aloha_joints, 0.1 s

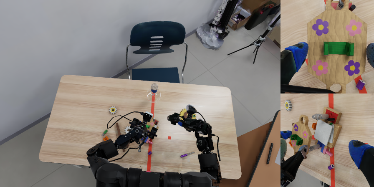R joints 20 31 -12 87 71 -16 -70, 344 -113 185, 36 57 -74, -5 -78 -63, 80. L joints -32 -27 61 95 -44 31 53, 317 32 122, 48 -24 -85, -38 -92 4, 76. Camera -28 50 1249, 44 3 -90, 9 -100 1
[-0.562, -0.475, 1.071, 1.650, -0.763, 0.545, 0.927, 0.81, 0.352, 0.545, -0.217, 1.527, 1.239, -0.286, -1.222, 0.85]

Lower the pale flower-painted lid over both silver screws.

[-0.543, -0.376, 1.040, 1.584, -0.686, 0.526, 0.933, 0.37, 0.348, 0.541, -0.213, 1.527, 1.233, -0.278, -1.225, 0.85]
